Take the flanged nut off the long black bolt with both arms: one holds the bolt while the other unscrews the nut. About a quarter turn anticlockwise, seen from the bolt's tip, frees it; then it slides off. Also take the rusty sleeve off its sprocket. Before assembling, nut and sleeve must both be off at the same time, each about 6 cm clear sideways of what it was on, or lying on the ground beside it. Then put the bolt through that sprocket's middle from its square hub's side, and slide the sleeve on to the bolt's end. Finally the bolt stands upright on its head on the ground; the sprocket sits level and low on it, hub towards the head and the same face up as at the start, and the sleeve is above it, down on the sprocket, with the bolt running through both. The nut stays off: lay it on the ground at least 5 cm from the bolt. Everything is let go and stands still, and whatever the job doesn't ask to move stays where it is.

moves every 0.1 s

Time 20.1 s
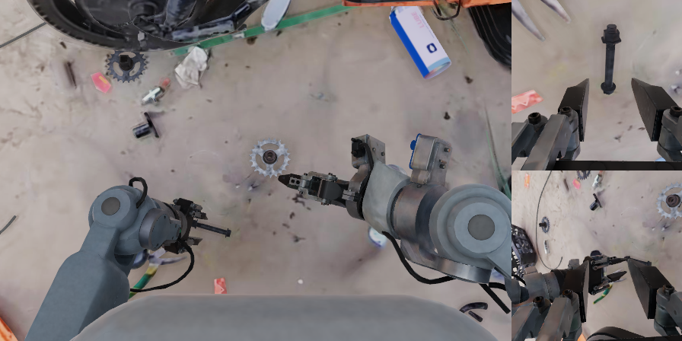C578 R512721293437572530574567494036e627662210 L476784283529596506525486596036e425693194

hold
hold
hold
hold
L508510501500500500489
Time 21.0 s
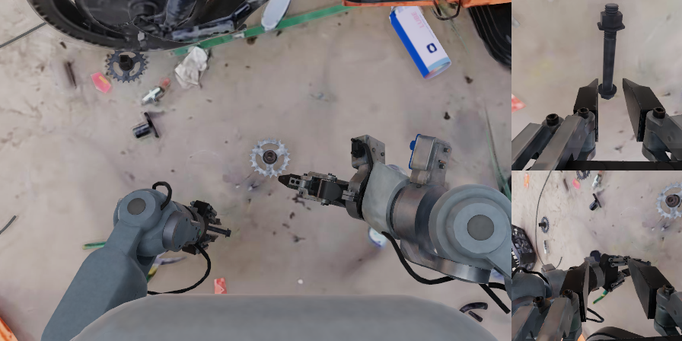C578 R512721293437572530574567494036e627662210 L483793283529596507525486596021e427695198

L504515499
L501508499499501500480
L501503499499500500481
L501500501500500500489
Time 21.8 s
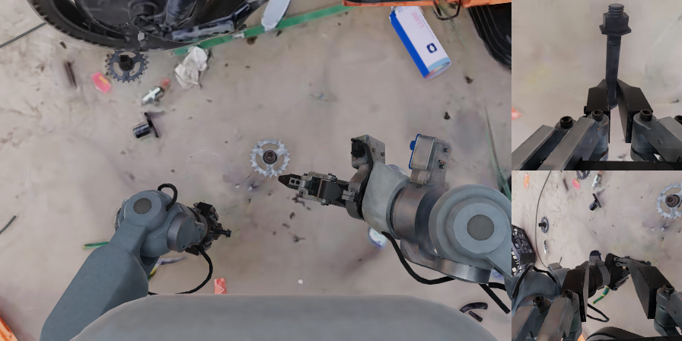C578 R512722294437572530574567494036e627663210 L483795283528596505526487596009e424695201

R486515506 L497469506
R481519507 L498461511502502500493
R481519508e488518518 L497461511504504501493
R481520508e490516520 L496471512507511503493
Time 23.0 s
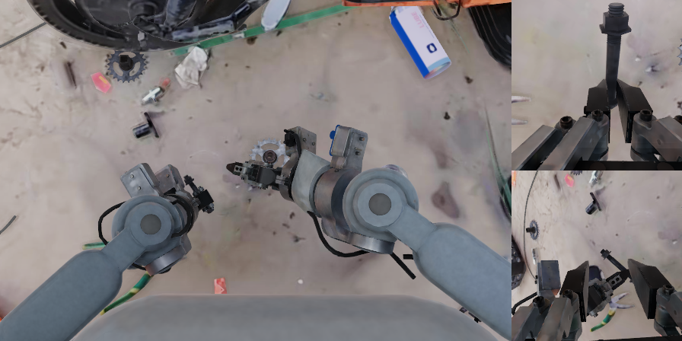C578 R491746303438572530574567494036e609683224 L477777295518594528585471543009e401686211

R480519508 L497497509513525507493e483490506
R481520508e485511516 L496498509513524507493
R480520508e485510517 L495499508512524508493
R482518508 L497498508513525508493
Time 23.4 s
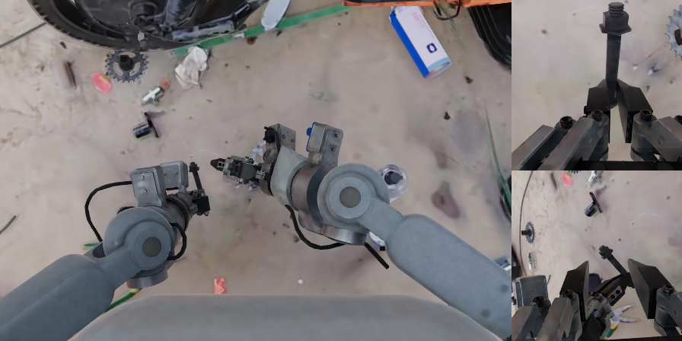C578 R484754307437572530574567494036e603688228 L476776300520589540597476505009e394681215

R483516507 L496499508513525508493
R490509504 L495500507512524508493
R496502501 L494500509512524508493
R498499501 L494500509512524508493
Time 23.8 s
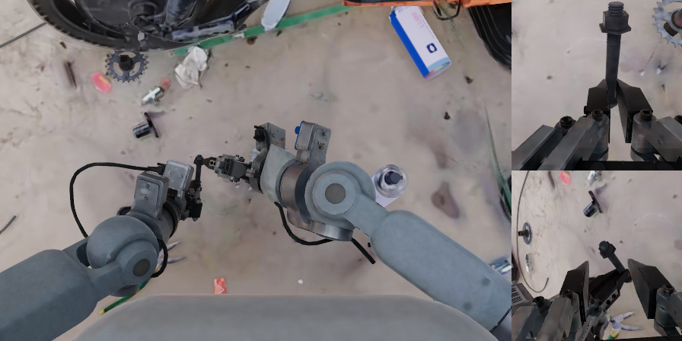C578 R481757308438572530574567494036e599689230 L474775304526583549594490466009e386674221

R497498501 L494500508513524508493
R497498501e502498507 L494499509513524508493
R497498500e503498508 L494500509512524508493e490487509
L494499510513524508493e491488508
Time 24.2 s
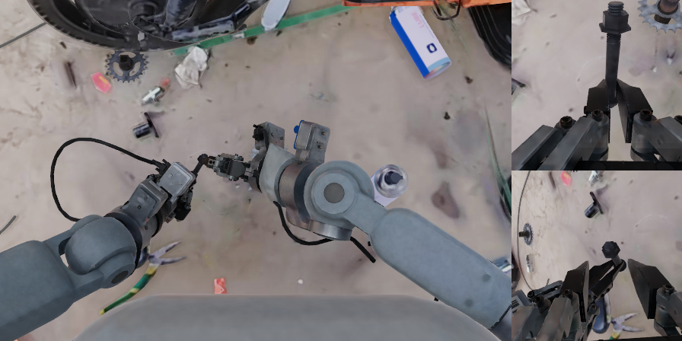C578 R481757308438572530574567494036e600689232 L473774308536577553575510435009e381668226

L492500510513523508493
L492500510513523508493
L493500511513524508493
L493500511513524508493
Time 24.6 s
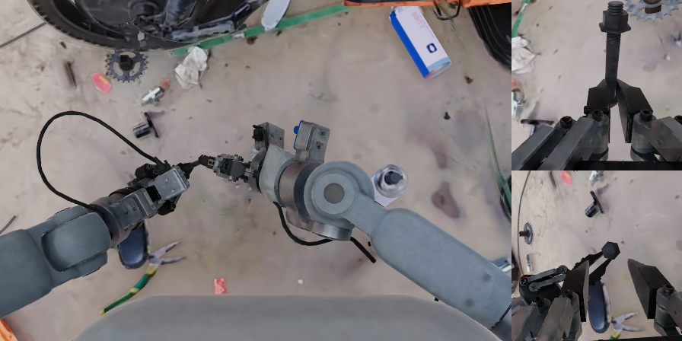C578 R481757308437572530574567494036e600689232 L471773311547571553546532417009e377663231

L492500511513523508493
L492500510512521508493
L493500510510519507493e499497504
L495500507506510504493e500500500
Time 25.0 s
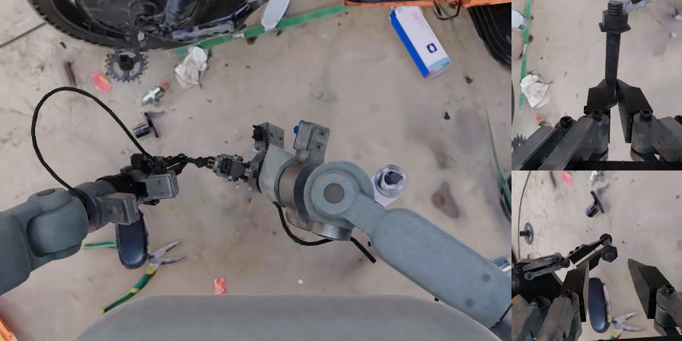C578 R481757308437572530574567494036e600689232 L469773315555568549516548414009e376661235

Re502498505 L496500505
Re502498505
hold
hold
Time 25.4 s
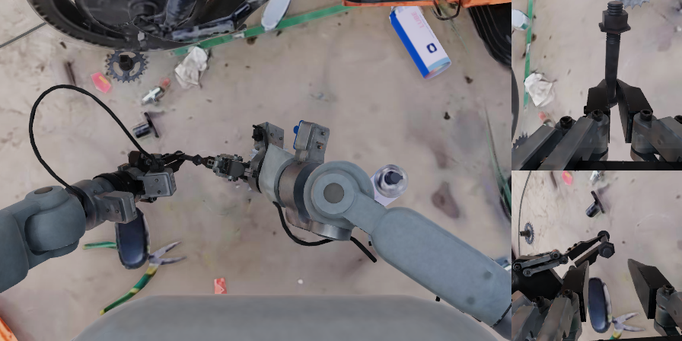C578 R480757308437572530574567494036e600688233 L468773315555568549516549414009e376661235

hold
R494508502503496499494
R487515504507493498494
R486518504505495498494
R487516503502497499500
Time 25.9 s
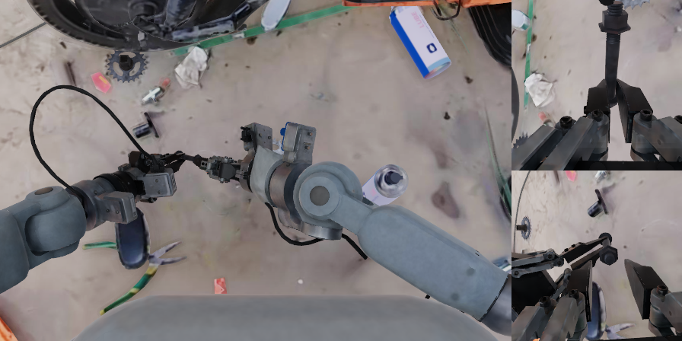C578 R476762309436571530575566504030e598690236 L468773315555568549516549415009e376661235

R489512505
R491511504
R494506502500500500471
R498503501500500500471
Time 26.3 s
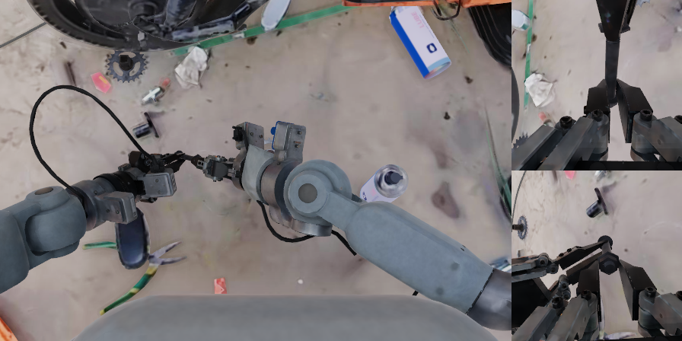C578 R474765311436571530575566504018e595691237 L468773315555568549516549415009e376661235

R499500501501500500482
R499500501501500500483
R499500500500500500483
R499500500500500500483
R499500500506493497490
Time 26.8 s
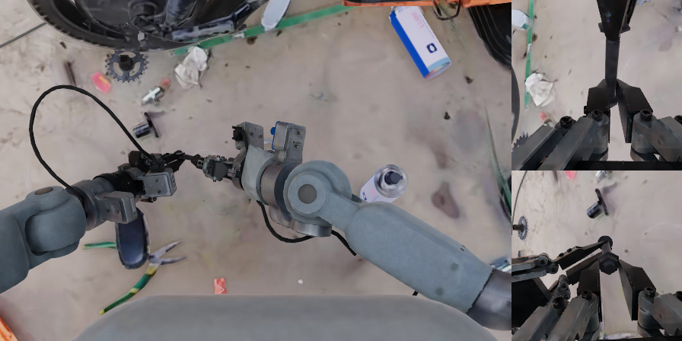C578 R473765311436571531576565507018e595691238 L468773316555568549516550415009e376661235

R499500500511487494490
R499500500516481492490
R499500500520478491490
R499500500521477490490
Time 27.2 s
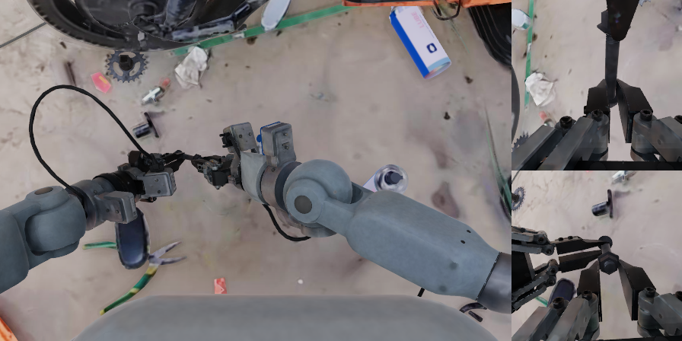C578 R474765311436571531576549543018e598687245 L468773316555568549516550415009e376661235

R499499500521476490490
R498499500521476490490
R498499500521477490490
R498499499521477490490
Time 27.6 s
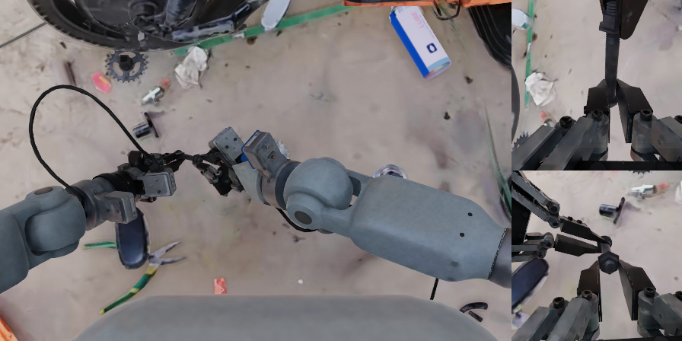C578 R474766311437571531563523574018e601682254 L468773316555568549516550415009e376661235

R498499499520476490490
R498499499520476490490
R497499499521476490490
R497499499521476490490
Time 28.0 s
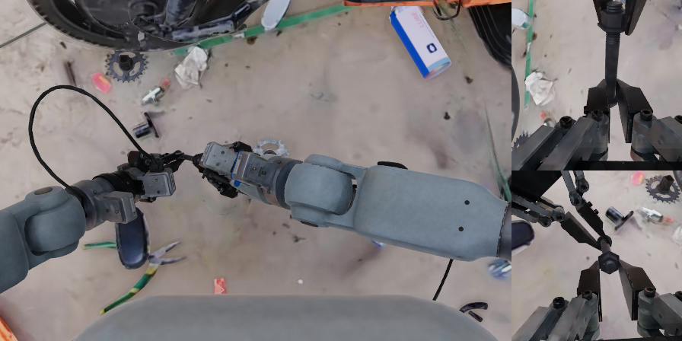C578 R474766311437571531529485594018e602675265 L468773316554568549516550415009e376661235

R498499499520476490490
R497499499521477490490 L502499500
R497499499521477491490e496488518 L502499500
R497499499517480492490e496491514 L502499500
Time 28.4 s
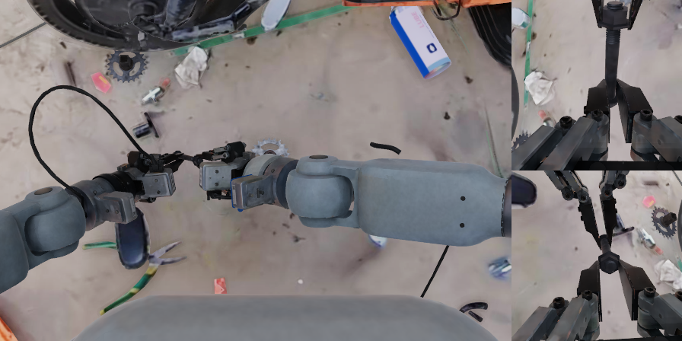C578 R474765311436571531494455589018e601670273 L468773315554568549516549415009e376661235

R496499499513485494490 L502499500
R498498498507492497490
R499496497501497500490
R502493496
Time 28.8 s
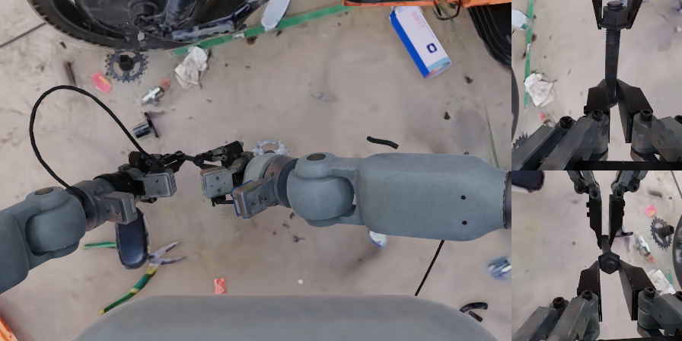C578 R475765311436571531483449584018e601667276 L469773315555567549516549415009e376661235

R503491495
R502491495 L497501501
R502491495 L496501501
R499493496 L496501501
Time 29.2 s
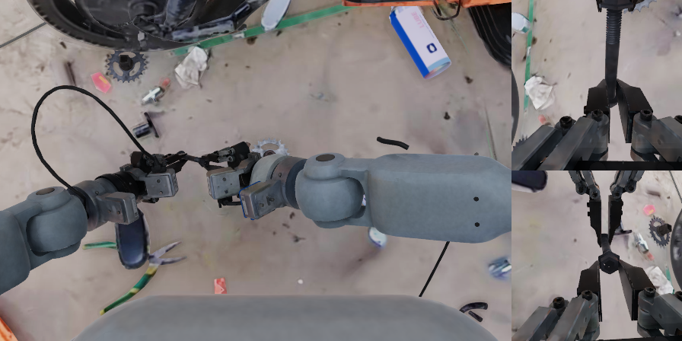C578 R477762310436571530483449584018e604665275 L469773315556567549516549415009e376661235

R497496497 L497501501
R497498498 L497502501
R497498498 L497502501
R497498498 L497501500
R497498498 L497501500
R497498498 L497502501
R498498498 L497502501
R501496498 L497502501
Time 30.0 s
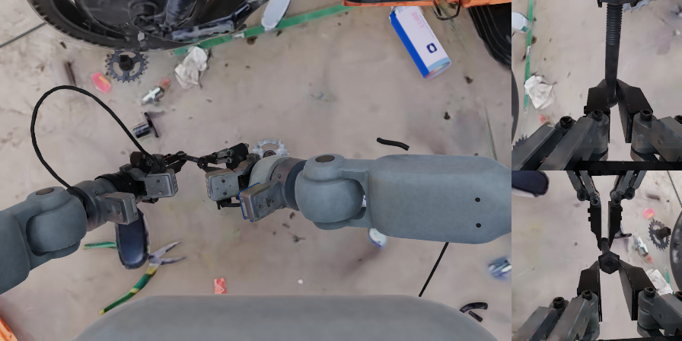C578 R476761309435570530483449584018e605665275 L469773315555567549516549414009e376661235

R506496499 L498501501
R517494498501500498490 L498501500
R523491494501499497490 L498501500
R531506484501490490490 L498501500
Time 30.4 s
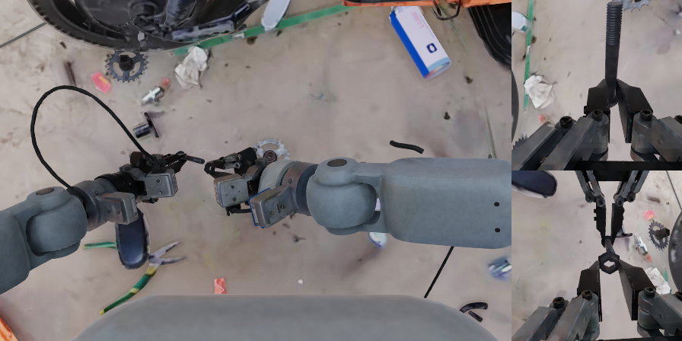C578 R481758305436572527478449583018e609661275 L469773315555567549516549414009e376661235

R537522476502482483490 L498500501
R541530474503478480490 L498500501
R542532472502477479490e497486514
R541532472502476479490e492491514
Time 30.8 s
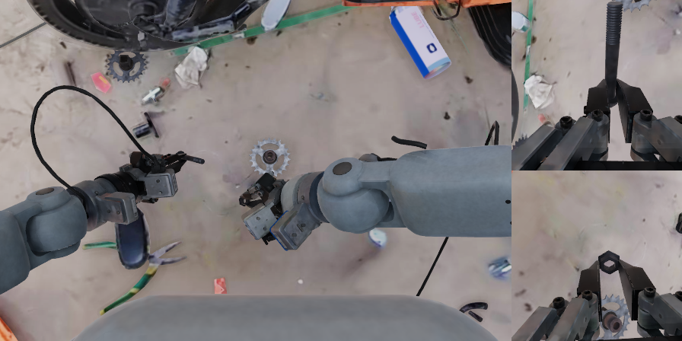C578 R497769292452587511439458568018e608654281 L469773315555567549516549414009e376661235

R540532472502477480490
R541533472502477480490
R541533472502476479490
R540533473502476479490
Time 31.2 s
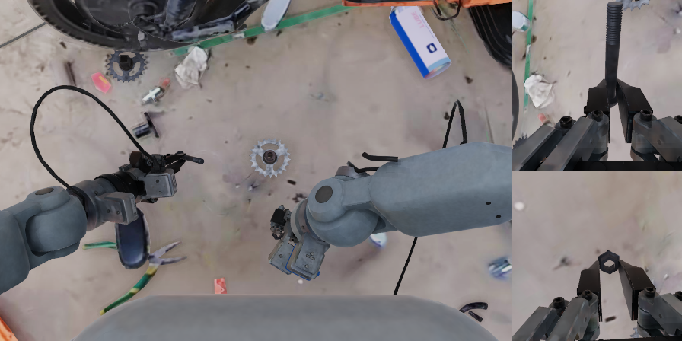C578 R512782278477597500410479539018e600653288 L469773315555567549516549414009e376661235

R540532474503477480490e469510514
R534528479502481484490e475513507
R526526480501486487490
R515521491501493493490
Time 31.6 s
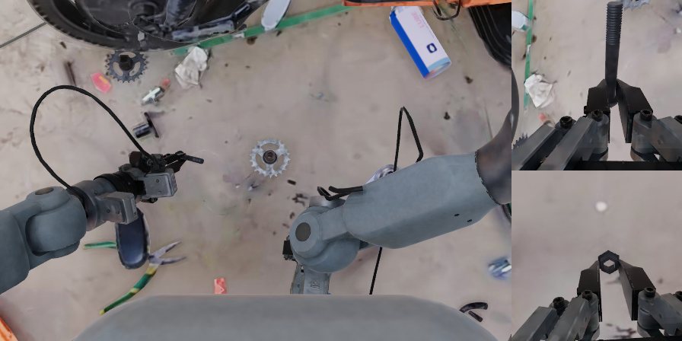C578 R523792269498600499401498515018e589656292 L468773315555567549516549414009e376661235

R508518497501498497490
R505511503501500499514
R501505502500500499513
R501503503501501500511
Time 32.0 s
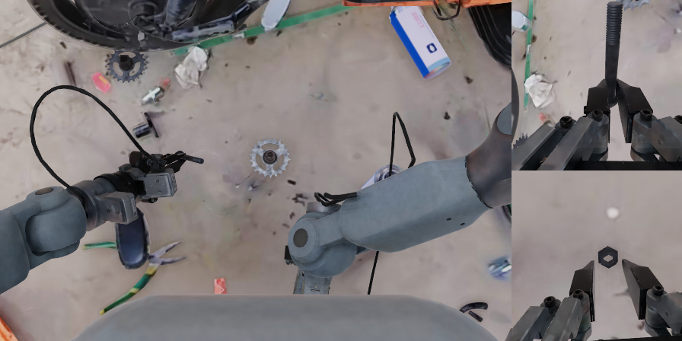C578 R525795269500600499401500513026e587658292 L468773315555567549516549414009e376661235

R501502503
R502502503
R503502503
R503502503
R503502503
R503502503
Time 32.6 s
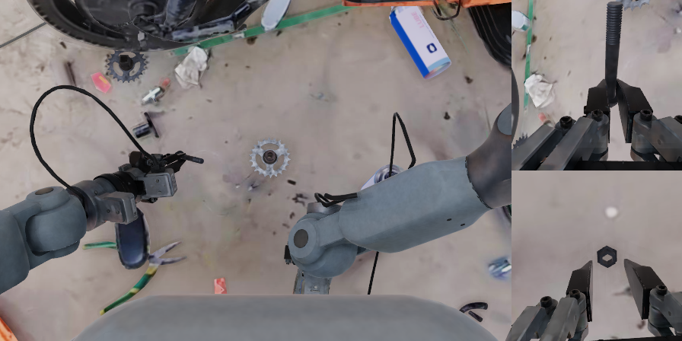C578 R525795269499600500401499513030e588658292 L468773315555567549516549414009e376661235

R502502502
hold
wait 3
R495484505499503502500
R490468509499506505500
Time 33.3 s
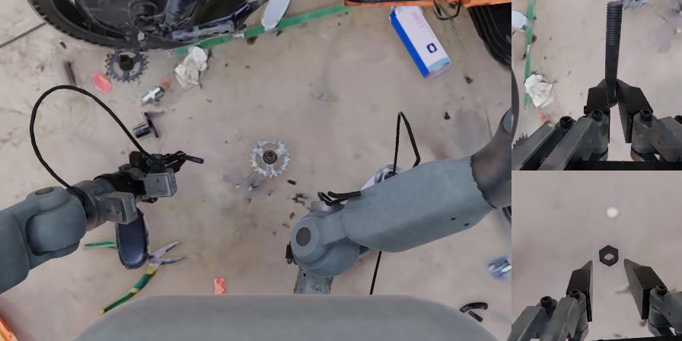C578 R524792269498600499401498517030e590657291 L468773315555567549516549414009e376661235

R473463525500515513500
R460467534499523519500
R456469540499527521500e538502472
R455469539499527522500e532509469
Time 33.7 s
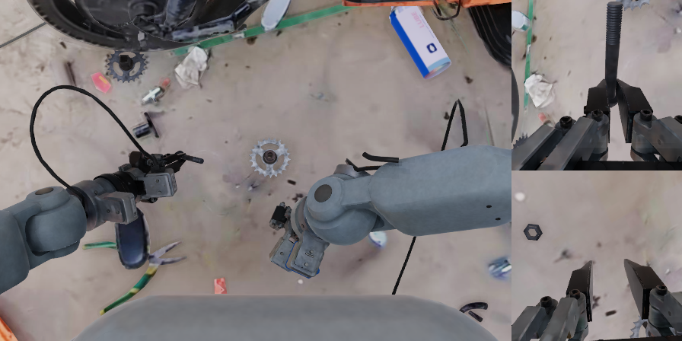C578 R509779283472596503416474547030e603654285 L468773315555567549516549414009e376661235

R456470535498526522500
R457470536498526522500
R457470537498526522500
R459472537498526521500
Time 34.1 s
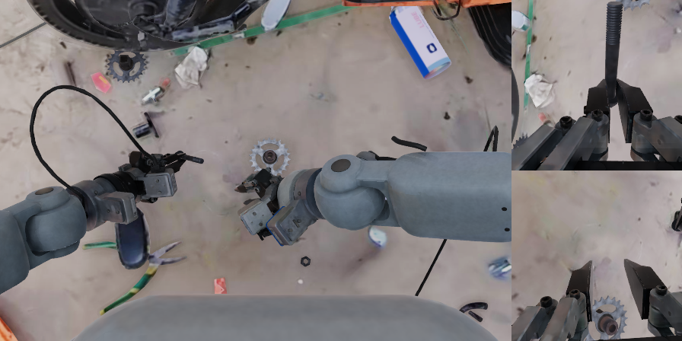C578 R491767297446583516451454574030e609660275 L468773315555567549516549414009e376661235

R462477534499523519500e499529473
R465481530499521516500e493531474
R470494521498515511500
R473502516499508507500
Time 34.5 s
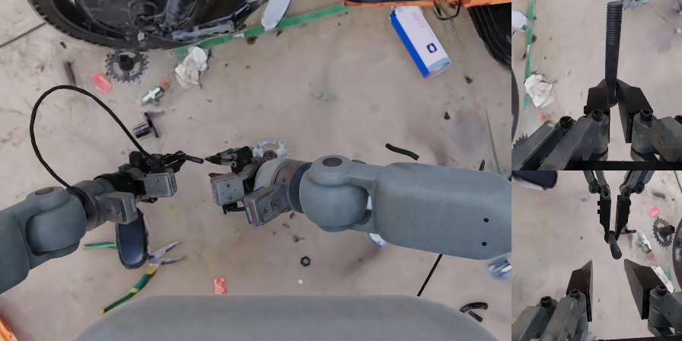C578 R478762308437572530481449584030e607670267 L468773315555567549516549414009e376661235

R481511512500503503500
R484514509
R491509505500500501470
R496502502500500501470
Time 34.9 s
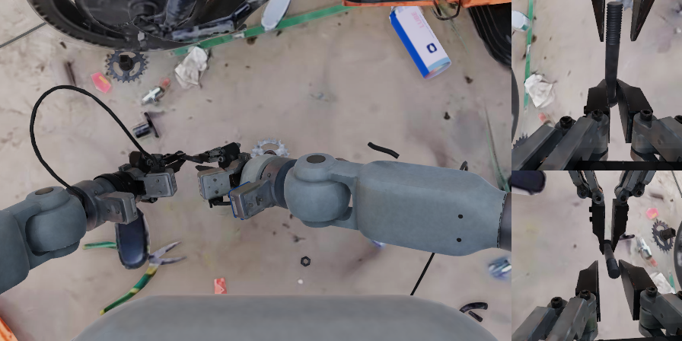C578 R473766311436570531483448584014e601674268 L468773315555568549516549414009e376661235

R499499502500500500481
R499500500499500500492
R499500500499500500492
R498499501500500500492
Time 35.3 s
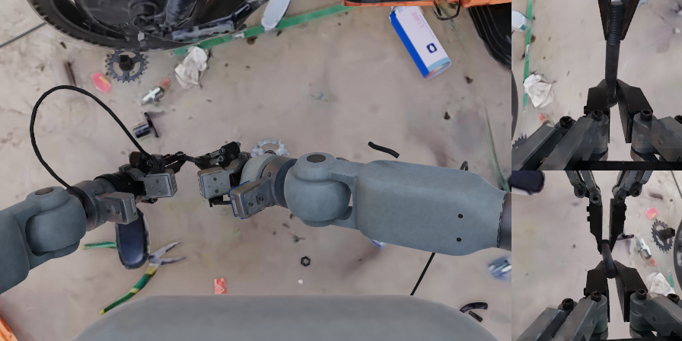C578 R473766311436570531483448584009e601674268 L468773315555568549516549414009e376661235

R499499501
R499499500 L500500500500500500528
L500500500500500500528
L500500499500500500523
L500500499499500500508
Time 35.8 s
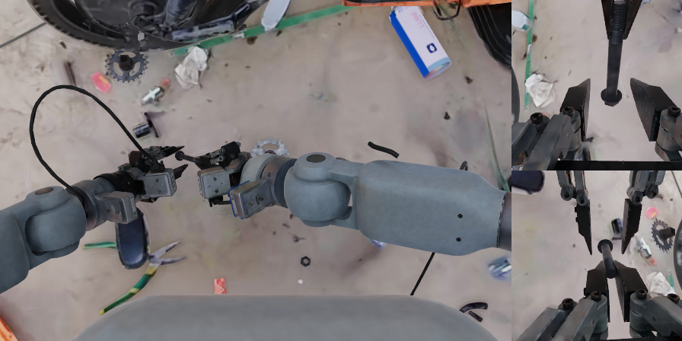C578 R473766311436571531483448584009e601674268 L468773315555568549516549415035e376660234

R499498500 L497497496499500500507
R500497500 L496493494500500500505
R509493494500497497492 L496492492500500499508
R519490489500494494492 L497493490499501499506
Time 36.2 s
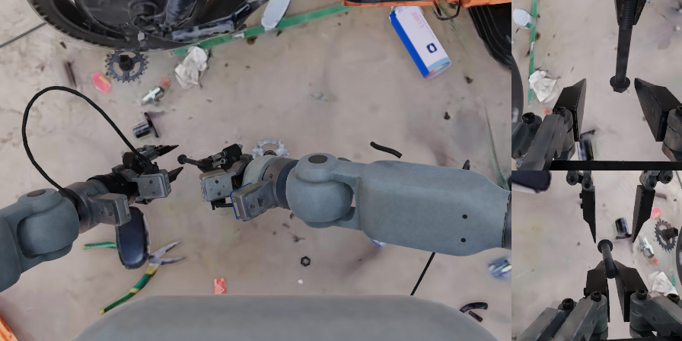C578 R476765309437573528479449584009e603672269 L466770314555567550516549415043e374658234

R522495486501486489492 L502495493497502500509
R521502482502479484492 L508496495495503501506
R522505483502477482492 L518497499494504501500
R521506483502477482492e492482524 L523499502493504501500
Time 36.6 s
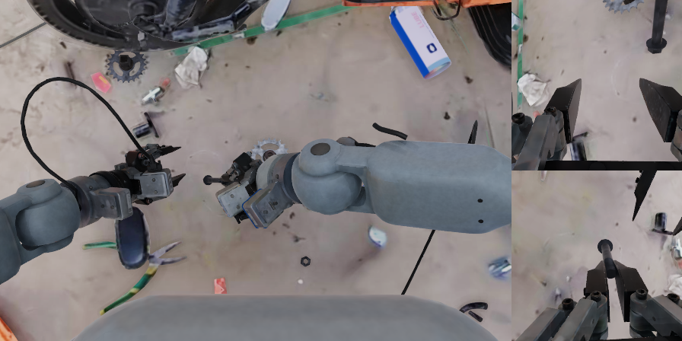C578 R486767301450586514445457572009e604663278 L469770313555572542512543410050e375658236

R520506483502476482492e488485523 L531501505490505501500
R519506481502477483492 L534503506489507501500
R520506482502477483492 L535503508489507502500
R522507481502477482492 L532505507488506503500e524524523
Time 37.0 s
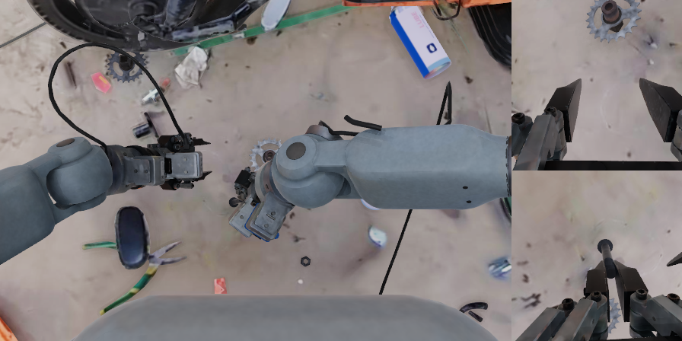C578 R495770293472596502416474548009e597657287 L482772314556579524503527404050e382665245

R522507482502477481492 L534504508489506502500e528524525
R521507482501476481492 L533505509489506502500
R518510486501480485492 L532506509489506502500
R517512490502484488492e477504508 L533506508488506502500
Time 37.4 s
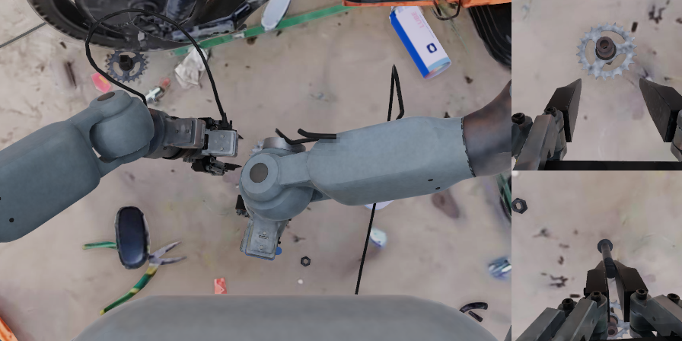C578 R503774286495600500402495519009e585654295 L496773317555583505494510401050e393673257

R512516494501491492492e487510500 L528506506489506503500
R502518495500497497492 L524505507491505503500
R501512498 L512504504495503502500e520507513
R500504499 L503503501e508505502
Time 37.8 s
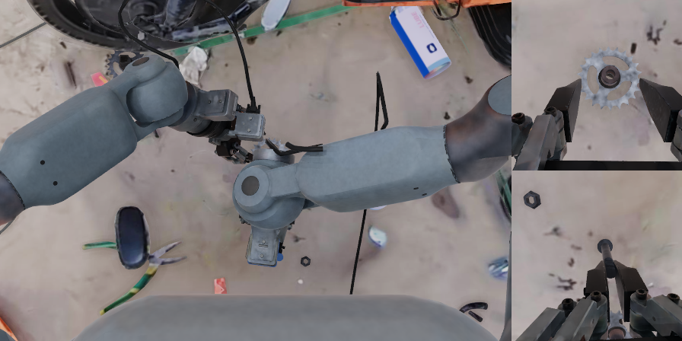C578 R506779285500600500401500514009e582657295 L504774319553585494488501401050e404676266

L499503498
L501502496
L501501497
L501501497
L501501497
L502501497
L502500497
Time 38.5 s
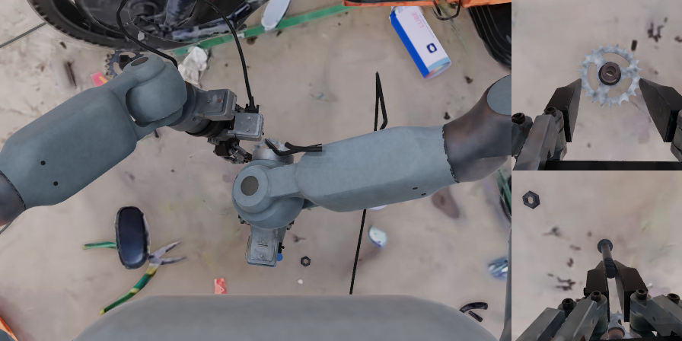C578 R505779285500600500401500514009e582657295 L504775319552585494488500401050e404676266

L501500497
L501500497
L501500498
L501501498
L500501498
L500500498
L501500498
L501500498
L500501498
L500500498
L501500498
L501501498
L500501498
L500500498
L501500498
L501500498
R500502500 L500500498
R501504500 L500500498
R501505499 L501500498
R501505498 L501500498
